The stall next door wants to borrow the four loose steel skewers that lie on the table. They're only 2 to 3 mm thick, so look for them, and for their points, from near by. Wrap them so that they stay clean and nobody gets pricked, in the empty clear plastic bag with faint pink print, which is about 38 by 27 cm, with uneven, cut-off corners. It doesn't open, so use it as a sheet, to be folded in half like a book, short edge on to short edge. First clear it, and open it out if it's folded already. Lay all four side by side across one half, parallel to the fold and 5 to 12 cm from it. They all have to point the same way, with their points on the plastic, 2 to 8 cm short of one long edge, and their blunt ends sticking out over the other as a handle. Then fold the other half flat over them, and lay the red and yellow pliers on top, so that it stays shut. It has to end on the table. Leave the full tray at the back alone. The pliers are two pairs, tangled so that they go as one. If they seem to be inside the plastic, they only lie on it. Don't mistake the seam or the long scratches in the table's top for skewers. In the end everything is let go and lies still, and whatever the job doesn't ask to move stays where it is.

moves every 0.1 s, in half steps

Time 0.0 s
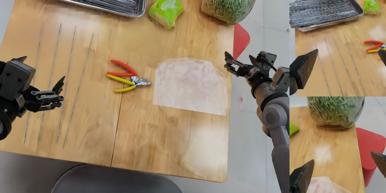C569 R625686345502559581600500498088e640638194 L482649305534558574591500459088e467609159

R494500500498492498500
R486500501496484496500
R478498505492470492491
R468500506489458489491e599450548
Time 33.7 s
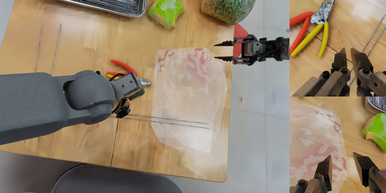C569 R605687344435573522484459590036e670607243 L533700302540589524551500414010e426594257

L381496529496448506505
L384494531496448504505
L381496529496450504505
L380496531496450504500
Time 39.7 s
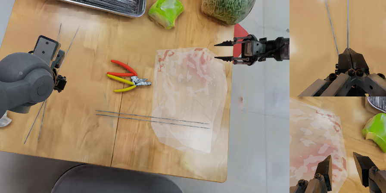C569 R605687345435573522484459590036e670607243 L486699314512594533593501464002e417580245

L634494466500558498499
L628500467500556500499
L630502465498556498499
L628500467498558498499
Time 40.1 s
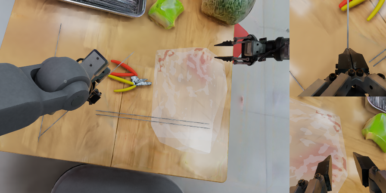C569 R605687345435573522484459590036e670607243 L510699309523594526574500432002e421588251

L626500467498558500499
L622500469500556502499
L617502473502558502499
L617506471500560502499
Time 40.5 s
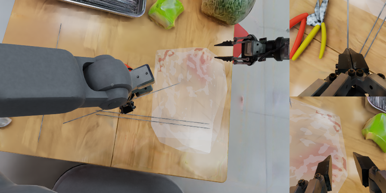C569 R605687345435573522484459590036e670607243 L540699301534594511534499406002e436588276

L615508473500558504499e607482620
L599518480502550504499e608486602
L585528483502544502499
L555538489500530502499
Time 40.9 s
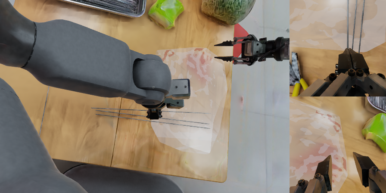C569 R605687345435573522484459590036e670607243 L560701295535594500502499400002e455587294

L536540496500518502499
L510542499500508502499e550490529
L500540498e539486524
L488530505
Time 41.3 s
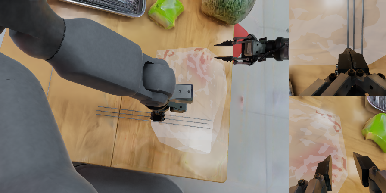C569 R605687345435573522484459590036e670607243 L565709295535594497494499400002e465586300

L494522502
L500512500e517492509
L498508498e515490509
L496502502
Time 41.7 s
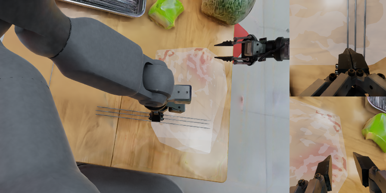C569 R605687345435573522484459590036e670607243 L565711295535594497494499400002e468585301

hold
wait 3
L498502498500500502514
L498502498500500502509
L502500500500500500506
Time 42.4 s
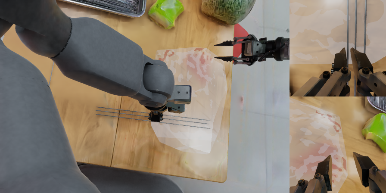C569 R605687345435573522484459590036e670607243 L564711295534594497494499400010e468585302

hold
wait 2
L500490500
L500482500
L498464500502502500500
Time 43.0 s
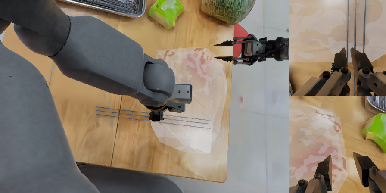C569 R605687345435573522484459590036e670607243 L564709295533594497494499400010e467583302

L494454502502504500500e505442518
L474452507500516500500e505416522
L449456515502528504500
L417472525502540508500
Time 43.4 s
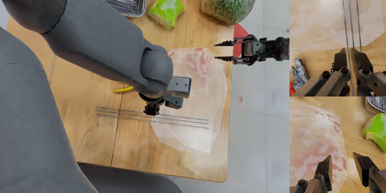C569 R605687345435573522484459590036e670607243 L557701296532594492478499402010e466569304

L403484526502550508500
L384496539504554508500
L380498539504556508500
L376500541507554510500
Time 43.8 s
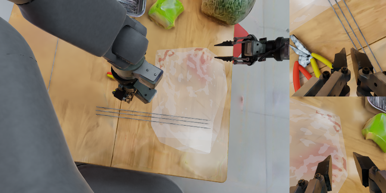C569 R605687345435573522484459590036e670607243 L535699302522596483440500420010e464555304

L380500539507556510500e471470484
L380500535506556508506e463480480
L386500535506554504506
L384500535508554506505
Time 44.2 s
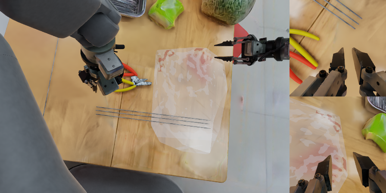C569 R605687345435573522484459590036e670607243 L511699308510598481412500453015e458550301

L382500535508554506500
L386506533506554504500e461496476
L386516533508554504500e454508473
L407526525506544502500
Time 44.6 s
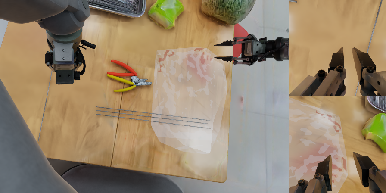C569 R605687345435573522484459590036e670607243 L488701315501599485400499493016e452549297

L425530514504534500500
L449532511502522500500
L468532502500510502500
L488524501
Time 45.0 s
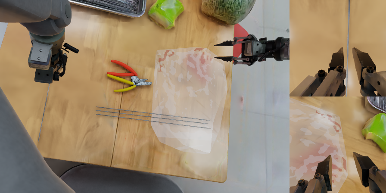C569 R605687345435573522484459590036e670607243 L479707317498599486400499507016e451552296

L496518498
L498510500
Le508498506
Le508496506
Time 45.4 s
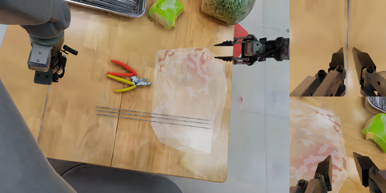C569 R605687345435573522484459590036e670607243 L479709317498599486400499508016e452553297

hold
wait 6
L502504500
L502510500
L502510498
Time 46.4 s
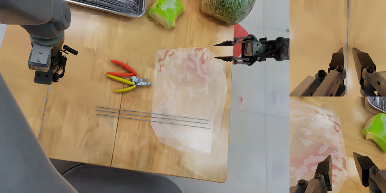C569 R605687345435573522484459590036e670607243 L479710317498599487400499508016e453554298

L502508498
L502508500
L502510500e515500509
L502508498e517500511
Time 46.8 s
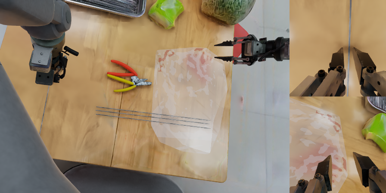C569 R605687345435573522484459590036e670607243 L480711317499599487400500507016e454554299

L496506498
L496506500
L500500500
hold
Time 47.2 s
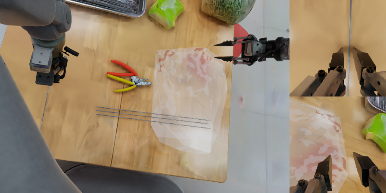C569 R605687345435573522484459590036e670607243 L480712317498599486400499507016e455554299

hold
hold
L500504500500500500494
L500508500500500500494
L500510498500500500487
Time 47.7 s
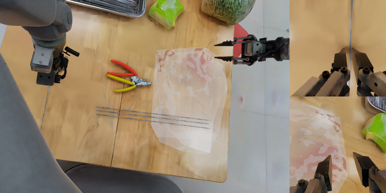C569 R605687345435573522484459590036e670607243 L480712317499599486400500508010e456554300

L496510498500500500490
L492508498
L492506498e508502504
L492496498e506492504
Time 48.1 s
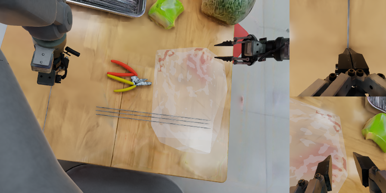C569 R605687345435573522484459590036e670607243 L481712317499599486400500508002e456554300

L492486498
L496478498
L500474498
L500484496
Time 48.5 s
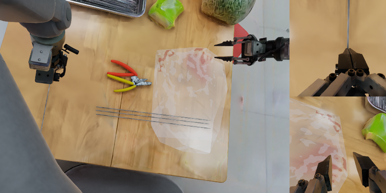C569 R605687345435573522484459590036e670607243 L480708318498599487400499508002e456551299

L500494498
hold
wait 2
L504492496498498500499
L508484496500496500499
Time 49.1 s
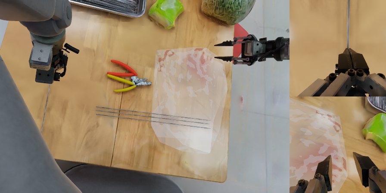C569 R605687345435573522484459590036e670607243 L480707317498599486400499506002e455550299

L532472492500484500499
L555464485500472500499
L591466483500458498499
L613470474500446498499
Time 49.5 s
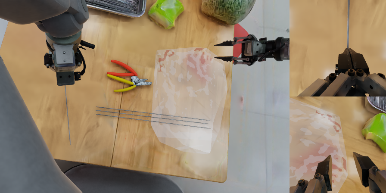C569 R605687345435573522484459590036e670607243 L493701314502599486402499478002e456547299

L624482469500444498499
L630494467500442498499e509536510
L630500463498440498499e507554512
L634500458498438498499
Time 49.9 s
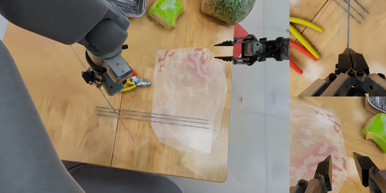C569 R605687345435573522484459590036e670607243 L518699309507599489423499436002e459553301

L632500462500438498499
L634500462500440496499
L630504463498440498499e527588511
L632504462498440498499e549582515
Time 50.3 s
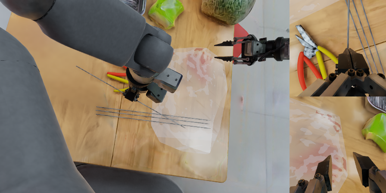C569 R605687345435573522484459590036e670607243 L544699303511599494462499408002e467566305

L620514465500446496499
L601524476502454498499
L558534491502470502499
L536538498502482502499e552524507
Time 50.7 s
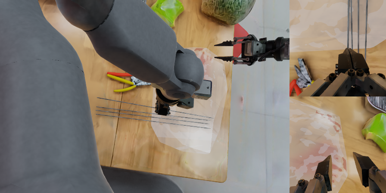C569 R605687345435573522484459590036e670607243 L561703298514599498489499401002e482571309

L516540497500490500499e540516506
L504538500
L492530502
L498520500e532490506
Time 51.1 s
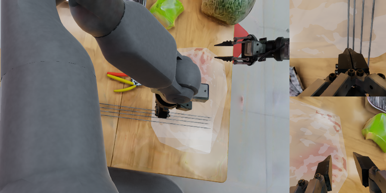C569 R605687345435573522484459590036e670607243 L563711297514599498493499400002e488574310

L502510500e530484506
L496502508
L498500506
hold
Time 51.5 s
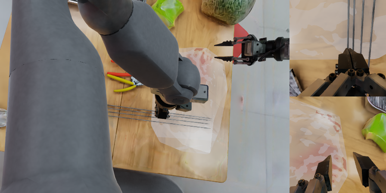C569 R605687345435573522484459590036e670607243 L563711297514599498493499400002e491572310

hold
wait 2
L500500500500500500514
L500500500500500500509
L500500500500500500506
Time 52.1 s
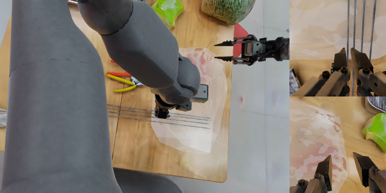C569 R605687345435573522484459590036e670607243 L563711298514599498493499400010e491572310

hold
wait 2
R496500504 L500490500
R492502506 L500480500
R483512515 L498460502e508452506
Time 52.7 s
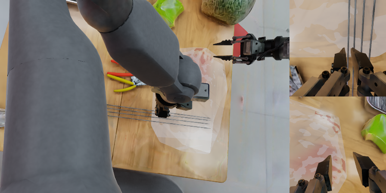C569 R604687346435573522484459590036e669608244 L563708298514599498494499400011e490569311

R477524521 L496446502e506434506
R468534528 L479434517502508496507
R466540532 L461432524500514494507
R466544532 L438436542498518492517
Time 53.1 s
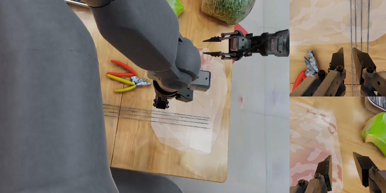C569 R599693350435573522484459590036e663611249 L559697301517599497489499401015e486556311

R468546532 L427440552497522488514e437412478
R475544525 L411460563499522488521e430432474
R481540519 L408476565497524488515
R491530511 L406492565495522488522
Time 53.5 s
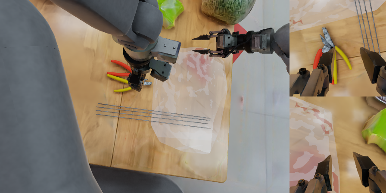C569 R593702356435573522484459590036e655614256 L542688313527596489468498405041e472543305

R496522504500502500500 L406498573497522488516
R500510502 L416502565497520490519
R500506498 L425504560498516494512e457522484
L448504541498510496510e467524490
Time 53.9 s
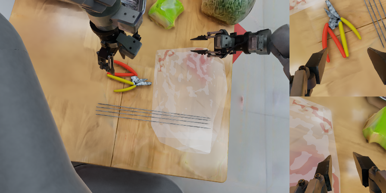C569 R592704356435573523484458590036e653615256 L526688325532593482454498411062e463544302

L468504528500504496506
L487502511
L494502502
L498502496
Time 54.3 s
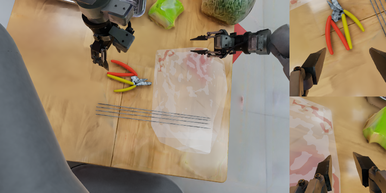C569 R592704356435573522484458590036e653615257 L524688327533593482453499412066e461545301

L498502496
L498502496
L498502496
L500502496
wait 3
R500508500
R500514500
R500510498
R498510500
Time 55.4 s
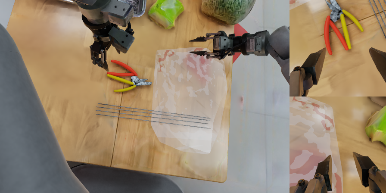C569 R592706356435573522484459590036e652615257 L523688327532593482453499412066e461545301

R498512500
R498508500
R500508500
R500508500
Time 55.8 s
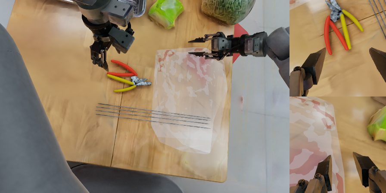C569 R592708356435573523484458590036e651616258 L523688327532593482453499412066e461545301

R500508500
R500508498
R502508498500498500464
R504508496498498498464
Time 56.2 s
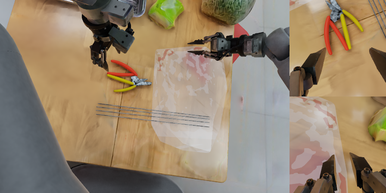C569 R592709356435572522484458589025e650616258 L523688327532593482453499412066e461545301

R504504498498500498475
R500496504500500500493
R498496502502500500492
R498496502502500500492
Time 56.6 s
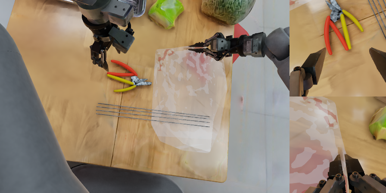C569 R592709356435573522484458589008e650616258 L523688327532593482453499412066e461545301

hold
hold
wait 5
R500494500
R500490500500500498492
